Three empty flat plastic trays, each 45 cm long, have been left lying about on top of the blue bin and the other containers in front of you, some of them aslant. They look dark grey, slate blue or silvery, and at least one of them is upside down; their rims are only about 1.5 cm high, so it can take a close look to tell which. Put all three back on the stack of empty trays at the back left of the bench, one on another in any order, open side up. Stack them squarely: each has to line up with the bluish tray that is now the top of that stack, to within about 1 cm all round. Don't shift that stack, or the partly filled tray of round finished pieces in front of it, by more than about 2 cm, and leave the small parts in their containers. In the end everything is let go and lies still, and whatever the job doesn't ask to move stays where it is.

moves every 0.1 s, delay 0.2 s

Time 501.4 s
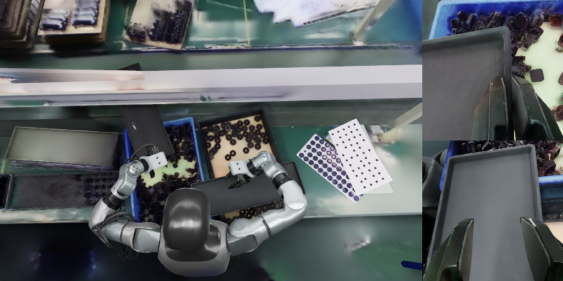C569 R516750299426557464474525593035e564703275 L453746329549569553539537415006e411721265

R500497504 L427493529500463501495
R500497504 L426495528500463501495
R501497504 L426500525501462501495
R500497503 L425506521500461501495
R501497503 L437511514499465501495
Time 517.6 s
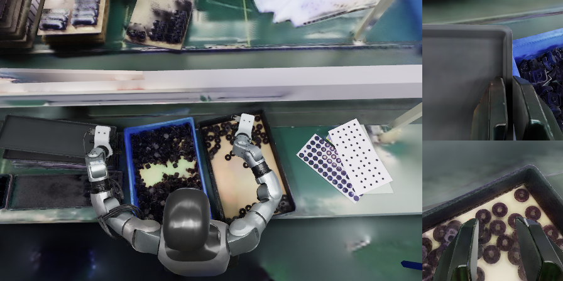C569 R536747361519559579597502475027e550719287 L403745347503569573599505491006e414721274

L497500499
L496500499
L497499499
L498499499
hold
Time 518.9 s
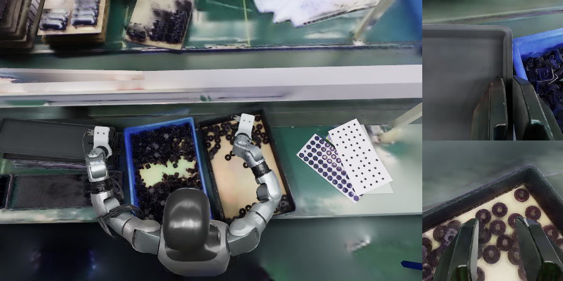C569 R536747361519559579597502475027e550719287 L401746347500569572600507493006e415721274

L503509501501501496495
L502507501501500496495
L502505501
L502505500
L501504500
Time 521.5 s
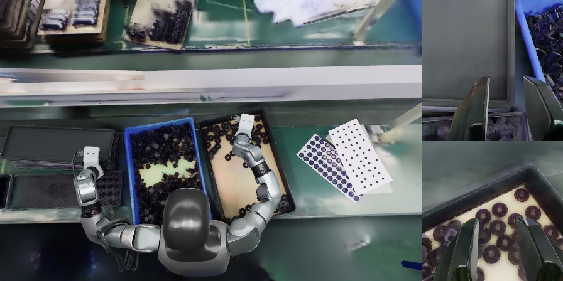C569 R536747361519559579597502475027e550719287 L397744325503571570600501495025e410722257

L498495495
L499497499
L498500498
L498501498
L498501498
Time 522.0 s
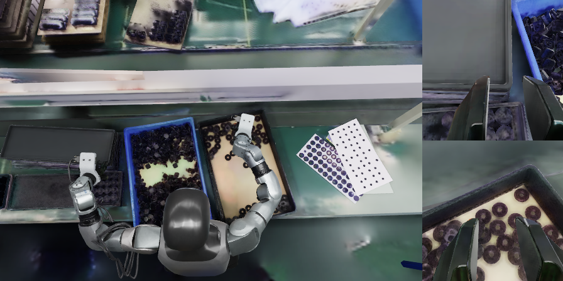C569 R536747361519559579597502475027e550719287 L397741321504568573600500494025e409723252

L499501499
hold
hold
hold
hold
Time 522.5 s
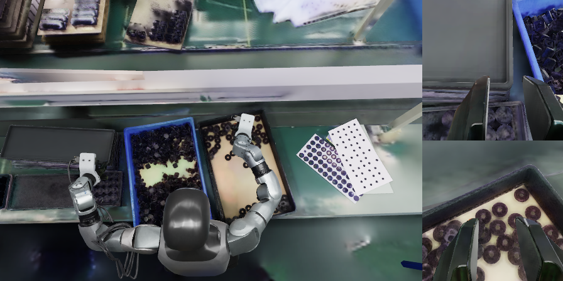C569 R536747361519559579597502475027e550719287 L397741321504568573600500494025e409723252

hold
hold
hold
hold
hold
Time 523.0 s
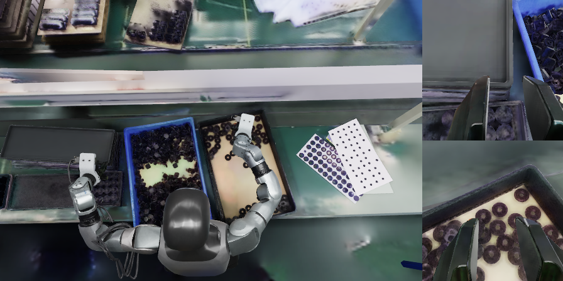C569 R536747361519559579597502475027e550719287 L397741321504568573600500494025e409723252

hold
hold
hold
hold
hold
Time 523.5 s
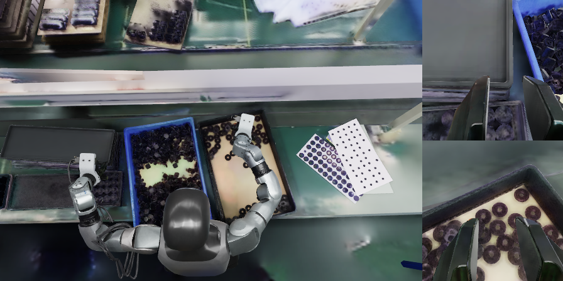C569 R536747361519559579597502475027e550719287 L397741321504568573600500494025e409723252

done
